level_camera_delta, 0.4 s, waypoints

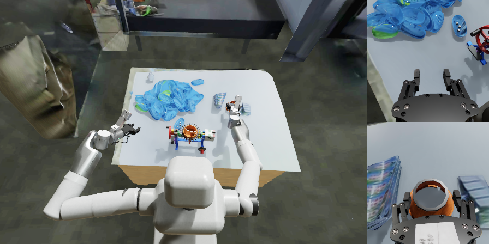R 385 1173 855, 23 42 88, 97 0 -26, 69. L -281 1008 567, 40 64 65, 85 0 -52, 40. Camera 1243, 1 86 51, 100 -1 0

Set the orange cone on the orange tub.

R501503510500500500501 L500500500500500500499
